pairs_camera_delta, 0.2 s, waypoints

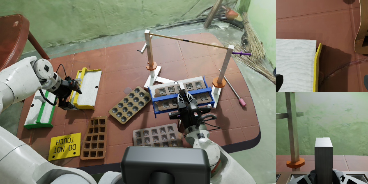R 172 9 750, -14 -78 61, 98 -19 -2, 14. L -286 39 914, 37 48 80, -2 86 -50, 82. Camera 851, -14 -55 -82

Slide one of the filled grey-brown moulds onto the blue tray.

R: position x=-11 y=-11 z=-6 rotation rx=+0.8 ry=+0.9 rz=-0.7 grip=-14 | L: grip=+1
